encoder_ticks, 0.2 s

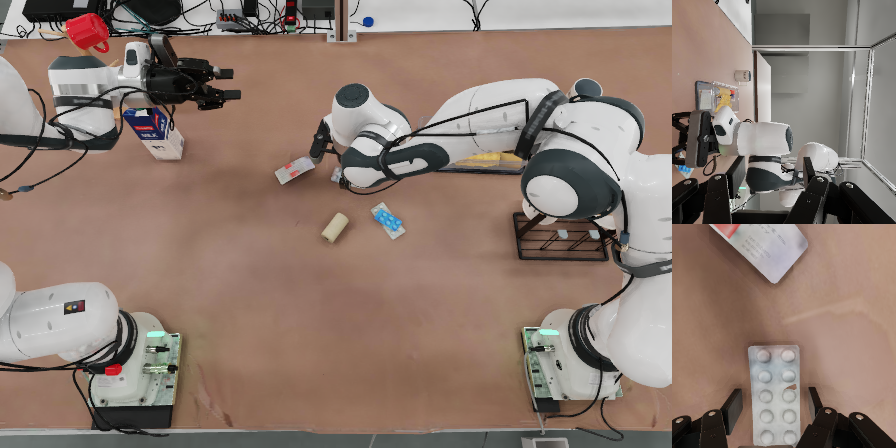R joints 37 47 13 -92 -13 137 -17, 453 -9 11, 0 0 -100, 96 -28 0, 67. L joints 11 10 -13 -131 -89 94 51, 503 248 343, 2 -100 0, 0 0 100, 61. Camera -85 18 1038, 36 1 -93, 0 -100 -2
2470,2582,2200,1004,1896,3606,1856,67,2170,2166,1900,562,1034,3114,2625,61

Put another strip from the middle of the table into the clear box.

2470,2582,2200,1004,1896,3606,1856,27,2170,2166,1900,562,1034,3114,2625,60
